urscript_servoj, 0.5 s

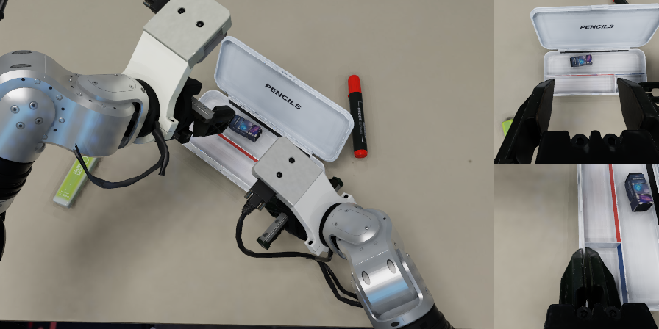R joints -30 -34 19 -12 19 51 36, 325 -62 44, 46 65 -61, 82 -57 1, 2. L joints -87 33 -35 21 -105 78 41, 376 4 183, 54 -39 -74, -58 -81 0, 55. Camera 97 -57 670, 39 3 -92, 7 -100 0
servoj([-0.5216, -0.5965, 0.3271, -0.2088, 0.3272, 0.8894, 0.6253]) # right
rq_move(250) # right
servoj([-1.5250, 0.5739, -0.6157, 0.3669, -1.8378, 1.3563, 0.7209]) # left
rq_move(86) # left

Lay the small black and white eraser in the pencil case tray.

servoj([-0.4858, -0.5762, 0.3623, -0.1332, 0.2923, 0.7790, 0.6217]) # right
rq_move(255) # right
rq_move(82) # left
